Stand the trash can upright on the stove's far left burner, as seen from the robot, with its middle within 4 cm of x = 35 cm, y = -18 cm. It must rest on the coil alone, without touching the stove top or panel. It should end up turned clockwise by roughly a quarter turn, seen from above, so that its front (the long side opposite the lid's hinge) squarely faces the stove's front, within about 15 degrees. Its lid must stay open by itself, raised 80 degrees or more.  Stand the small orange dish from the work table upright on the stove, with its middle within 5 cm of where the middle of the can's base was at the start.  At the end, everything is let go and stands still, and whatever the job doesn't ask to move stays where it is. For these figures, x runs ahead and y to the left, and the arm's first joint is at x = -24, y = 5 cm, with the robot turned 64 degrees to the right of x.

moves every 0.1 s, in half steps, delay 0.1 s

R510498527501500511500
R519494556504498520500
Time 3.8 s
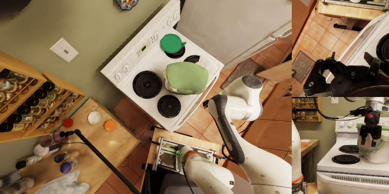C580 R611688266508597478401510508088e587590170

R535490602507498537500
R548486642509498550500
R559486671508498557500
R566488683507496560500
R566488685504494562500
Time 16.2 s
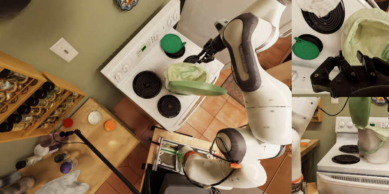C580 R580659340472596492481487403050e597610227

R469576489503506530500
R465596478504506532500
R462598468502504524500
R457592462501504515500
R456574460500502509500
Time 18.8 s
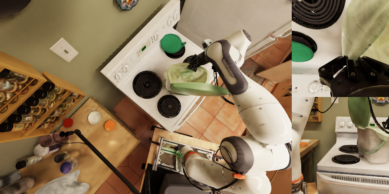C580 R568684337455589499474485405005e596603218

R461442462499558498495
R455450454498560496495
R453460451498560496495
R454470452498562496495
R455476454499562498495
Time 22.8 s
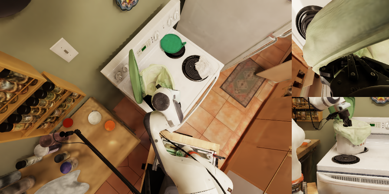C580 R530686294518592534433486573000e557597162

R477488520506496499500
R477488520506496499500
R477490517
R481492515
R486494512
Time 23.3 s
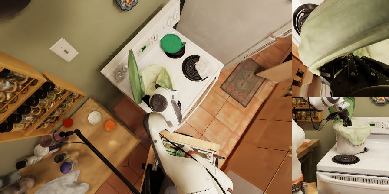C580 R529684296519591538432485571000e557597163

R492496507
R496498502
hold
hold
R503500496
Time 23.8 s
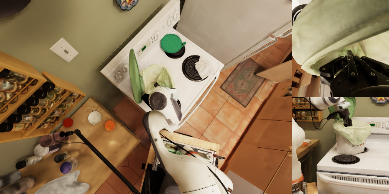C580 R527684297517591537431484571000e558596165

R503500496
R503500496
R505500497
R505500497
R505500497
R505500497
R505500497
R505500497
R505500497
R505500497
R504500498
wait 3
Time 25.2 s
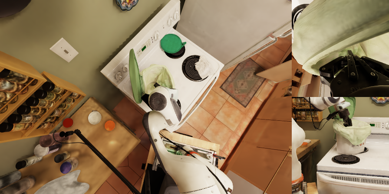C580 R527684296518591537431484571000e558596164

hold
hold
R507474501495492503514
R517450502491482505508
R524416503484466509518
R522394502479456511509
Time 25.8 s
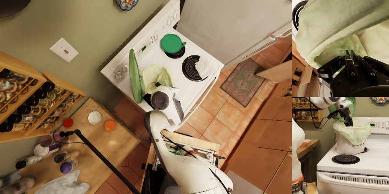C580 R532679297517592536428487568011e560595164

R521398500473444517520
R519412501469436519511
R516438500467430523516
R514460504465428524507
R513476507465426524512
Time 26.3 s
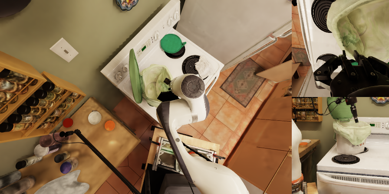C580 R543661296500597522408492537038e570592166

R512484509466426525506
R507486512468432524509
R503486514470436523500
R494488515477450521505
R485490515483462519500
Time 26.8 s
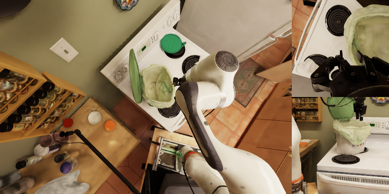C580 R549659296489599504401489507048e577591174

R477494512490476515500
R473494510493484513500
R473494508497490511500
R476494506497492511500
R478496505499494510500
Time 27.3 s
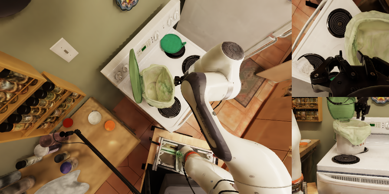C580 R549659297486599499401486499050e579590180

R479496507499494510500
R483498507498494508500
R489500506498496505500
R493500504
hold
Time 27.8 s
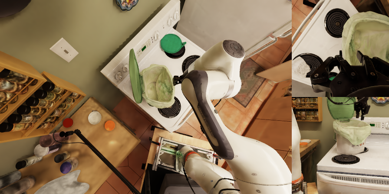C580 R547659298482598497402482496050e580590181

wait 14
R504502498
R504504498
R502504499
R497522511
R492542523500498500500
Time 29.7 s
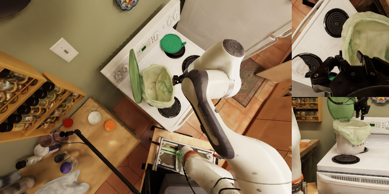C580 R546658298482598497402482496050e580591182

R485568535
R477590546503496501500
R474602544
R475606534
R479594525503496496500
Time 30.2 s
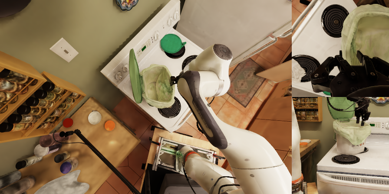C580 R544672301480598496402480496050e581591186

R483582519504496495500
R486562517504496495500
R488548516504498495500
R491530516505498497460
R493518517505498497460
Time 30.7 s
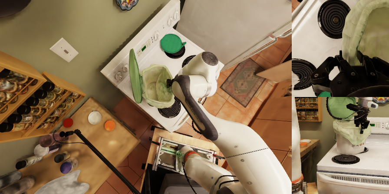C580 R542683301481598495402480495042e582592190

R494512519505498497460
R494510519505498497463
R494508519505498497473
R494508519505498497483
R497510515504498495493
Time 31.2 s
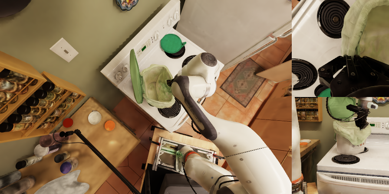C580 R542683302481598496402481494005e581592190

R495508512504500498494
R495508512502500499494
R496508509500502500494
R497508506
R497508506
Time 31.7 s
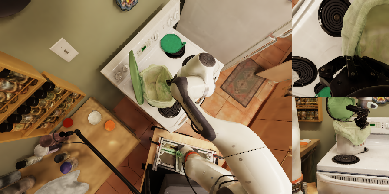C580 R542683302482598497402482493005e581592190

R497490506498506501494
R497470506498508501494
R488460502498522501494
R481452499497534499494
R473454492497544499494
R467456486498548501494
R465458482500550500494
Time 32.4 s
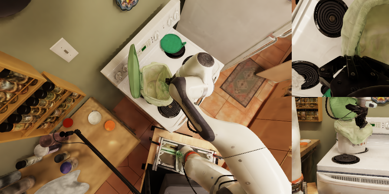C580 R538681302483599499403483515005e581591189

R466460480500552500494
R468464479502554499494
R471468480503554501494
R472470479504554500494
R473472480504554500494
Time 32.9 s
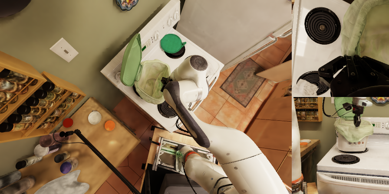C580 R532680299484599502411485543005e579591186

R473472480504554500494
R473472480504554500494
R480478484504546500494
R484486488504538500494
R493496492504524500494
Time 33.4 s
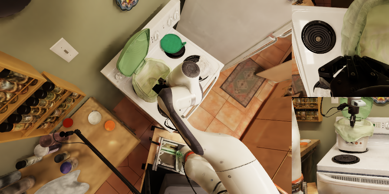C580 R526681296486599505428486568006e577591183

R501502497504516500494
R506506499504510500494
R508512498504508498494
R510508497502506499494
R511508496
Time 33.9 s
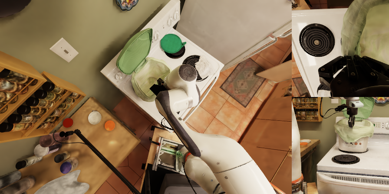C580 R525682296486599507430485570005e577591182

R511506496
R511506496
R511506496
R511506496
R511506496
R511506494
R511506494
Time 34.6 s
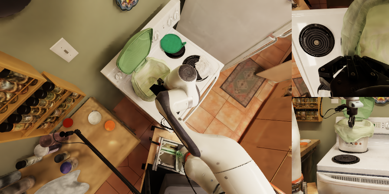C580 R525682296486599507431485571005e577591182

R511506494
R511506494502502499539
R511506494502502499539
R512506493501502497538
R510498493499502498528
R511460494500502500518
